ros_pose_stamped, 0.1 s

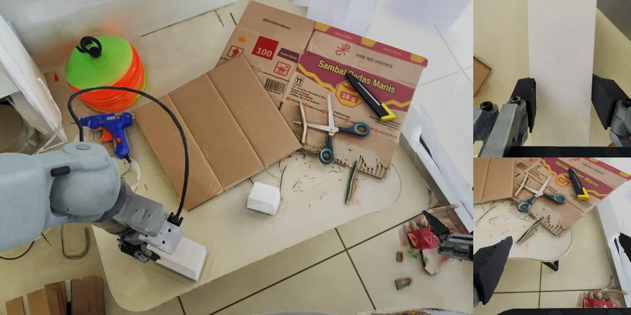R 302 -321 172, 78 26 -57, 28 -96 -4, 92. L 312 153 54, -13 -22 -97, -85 53 0, 42. Camera 131 47 982, 34 -4 -94, -13 -99 0
right_pose: {position: {x: 0.3019, y: -0.3207, z: 0.1723}, orientation: {x: -0.879, y: -0.117, z: -0.453, w: 0.086}}
right_gripper: {position: 0.0922}
left_pose: {position: {x: 0.3115, y: 0.1532, z: 0.0535}, orientation: {x: 0.480, y: -0.868, z: 0.063, w: 0.112}}
left_gripper: {position: 0.0421}

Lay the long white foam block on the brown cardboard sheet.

left_pose: {position: {x: 0.3124, y: 0.1526, z: 0.0548}, orientation: {x: 0.482, y: -0.867, z: 0.062, w: 0.112}}
left_gripper: {position: 0.0000}
